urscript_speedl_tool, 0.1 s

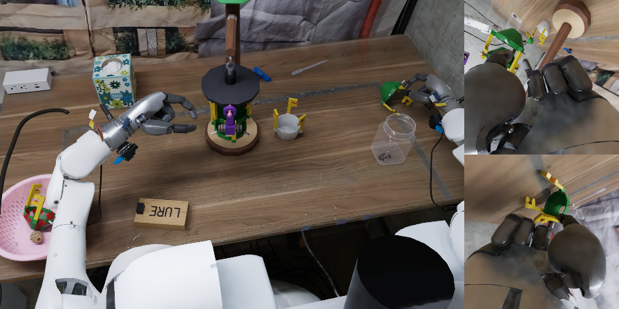R 525 877 960, -51 69 51, -72 -2 -69, 7, tips -70 -145 229, -69 -162 229, -35 -137 137, -14 -139 133, 0 -145 126. L -90 721 674, 85 53 -2, 3 0 100, 24, tips -79 142 215, -77 174 214, -43 145 119, -22 148 117, -5 154 112. Camera 968, 0 78 62, 100 0 0

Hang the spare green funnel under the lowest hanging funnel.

speedl(in_tool([-0.057, 0.012, -0.060, 0.00, 0.00, 0.00]), a=5) # right
rq_move(255) # right
set_thumb([0.000, 0.000, 0.000]) # right
set_index([0.000, 0.000, 0.000]) # right
set_middle([0.000, 0.000, 0.000]) # right
set_ring([0.000, 0.000, 0.000]) # right
set_little([0.000, 0.000, 0.000]) # right
speedl(in_tool([-0.008, -0.049, 0.018, -0.31, 0.32, 0.20]), a=5) # left
rq_move(186) # left
set_thumb([0.000, 0.000, 0.000]) # left
set_index([0.000, 0.000, 0.000]) # left
set_middle([0.000, 0.000, 0.000]) # left
set_ring([0.000, 0.000, 0.000]) # left
set_little([0.000, 0.000, 0.000]) # left
